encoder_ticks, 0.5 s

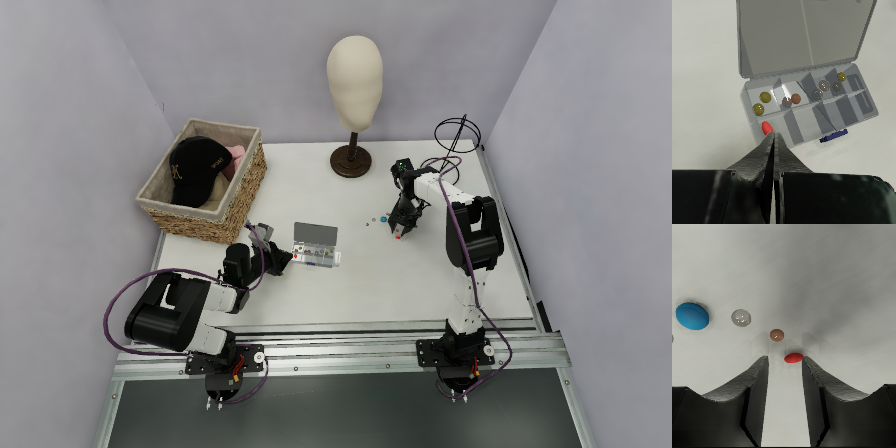R joints 14 117 87 -55 5 45, 371 -200 24, 11 -5 -99, -51 -86 -1, 26. L joints -16 83 9 54 23 -15, 284 145 39, 73 -61 -32, -50 -78 37, 0. Camera -170 16 945, 53 -1 -85, -3 -100 0
2203,3384,3041,1426,2101,2557,26,1867,2991,2154,2657,2312,1873,0

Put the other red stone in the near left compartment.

2202,3392,3027,1432,2096,2557,26,1869,2997,2151,2626,2309,1873,0
